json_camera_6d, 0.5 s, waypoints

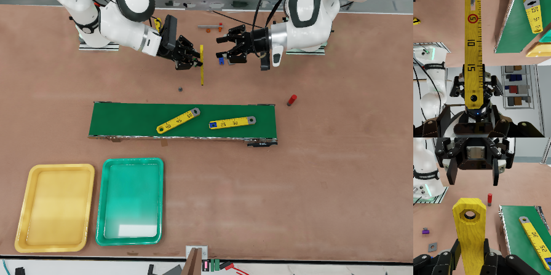R -28 -293 928, 86 17 48, -2 95 -32, 34. L 42 -314 862, -96 6 28, -3 94 -33, 59. Camera 1036, 1 -32 -95
{"right": {"position": [-0.028, -0.293, 0.928], "rotation": [0.509, -0.266, -0.819, -0.016, 0.948, -0.318], "gripper": 0.034}, "left": {"position": [0.042, -0.314, 0.862], "rotation": [0.282, 0.325, 0.903, -0.032, 0.943, -0.330], "gripper": 0.059}}

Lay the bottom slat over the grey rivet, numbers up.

{"right": {"position": [-0.028, -0.293, 0.928], "rotation": [0.508, -0.265, -0.820, -0.017, 0.948, -0.316], "gripper": 0.000}, "left": {"position": [0.043, -0.312, 0.869], "rotation": [0.299, 0.304, 0.905, -0.015, 0.949, -0.314], "gripper": 0.060}}
